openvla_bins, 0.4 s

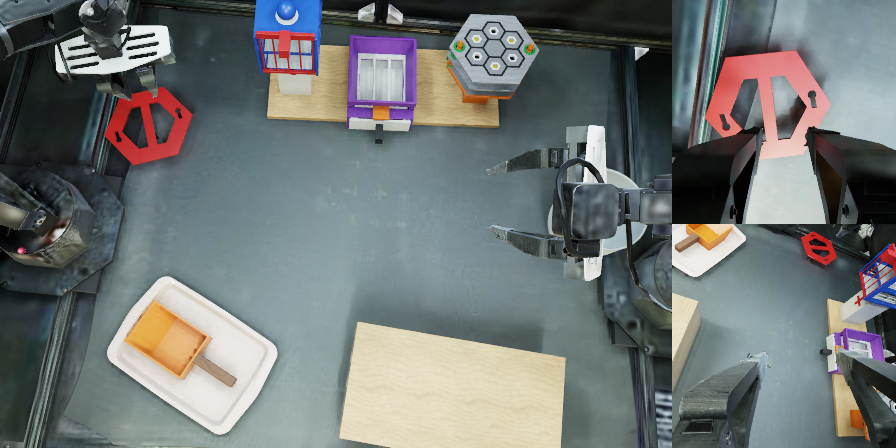R 177 -27 665, -79 -4 61, -2 -100 -9, 52. L -290 -197 894, 3 22 97, 98 -18 1, 30. Camera 916, 1 -30 -96

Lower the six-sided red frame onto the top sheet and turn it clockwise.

129 128 128 128 127 128 204 124 136 147 118 122 121 117
